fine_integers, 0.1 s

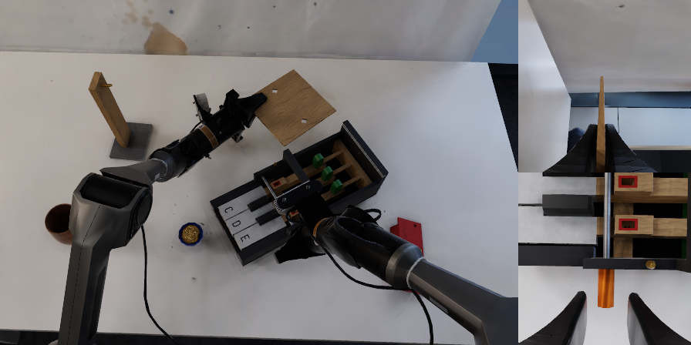R 258 -72 112, 31 18 -93, 51 -86 0, 28. L 561 25 123, 67 -74 1, -1 1 100, 4. Camera -7 6 875, 46 2 -89, 3 -100 0
25782,-7169,11204,-28922,-7840,-5360,2785,56086,2485,12300,14813,5691,5794,392

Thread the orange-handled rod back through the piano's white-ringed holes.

25935,-7725,11268,-28832,-7791,-5698,2846,56083,2490,12314,14807,5693,5794,0
